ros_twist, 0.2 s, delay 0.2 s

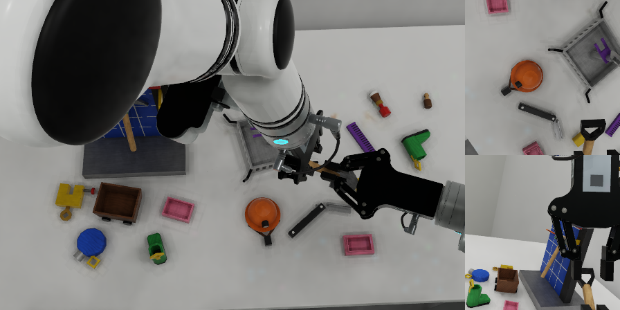R 342 -89 163, 44 87 -24, 89 -39 23, 8. L 349 -57 198, 10 -31 -95, 89 -40 22, 23. Camera 102 53 794, 39 -2 -92, -6 -100 0

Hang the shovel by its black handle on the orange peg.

right_twist: {linear: {x: 0.000, y: 0.000, z: 0.000}, angular: {x: 0.00, y: 0.00, z: 0.00}}
right_gripper: {position: 0.000}
left_twist: {linear: {x: 0.009, y: -0.003, z: -0.032}, angular: {x: 0.00, y: 0.03, z: 0.01}}
left_gripper: {position: 0.025}
